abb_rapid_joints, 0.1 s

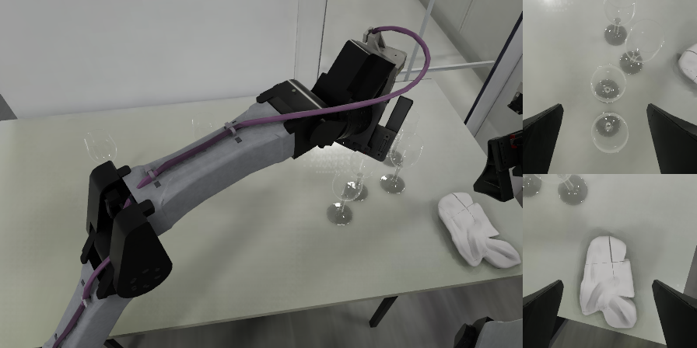R joints -36 76 64 -49 -37 -46, 286 -420 166, 66 26 -70, 34 -94 -2, 86. L joints -58 130 132 -37 -13 -11, 355 -184 221, 62 -55 -56, -65 -76 3, 80. Camera -109 5 711, 62 -1 -79, -5 -100 -2
T_ROB_R: MoveAbsJ [-36.3,76.5,64.1,-49.4,-36.8,-46.3], vmax, fine, tool0;
T_ROB_R: g_MoveTo 86.5;
T_ROB_L: MoveAbsJ [-57.6,129.6,131.8,-37.2,-13.0,-11.3], vmax, fine, tool0;
T_ROB_L: g_MoveTo 79.9;

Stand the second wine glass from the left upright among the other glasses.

T_ROB_R: g_MoveTo 86.9;
T_ROB_L: MoveAbsJ [-57.6,124.8,125.3,-37.2,-15.4,-10.8], vmax, fine, tool0;
T_ROB_L: g_MoveTo 87.0;
